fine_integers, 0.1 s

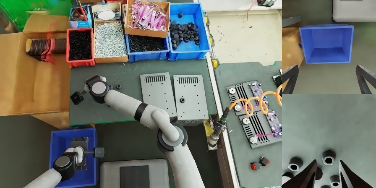R 530 157 34, 0 -1 -100, 87 50 -1, 33. L 274 242 -63, -1 -2 -100, -100 1 1, 89. Base. Camera 228 24 907, 32 -6 -94, -5 -100 5
52982,15726,3352,-15745,-27171,105,3322,27382,24194,-6285,21987,-22152,155,8926,0,0,0

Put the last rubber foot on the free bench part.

52075,13985,6702,-15338,-27343,-72,4254,27378,24206,-6285,21992,-22150,147,8912,0,1,25
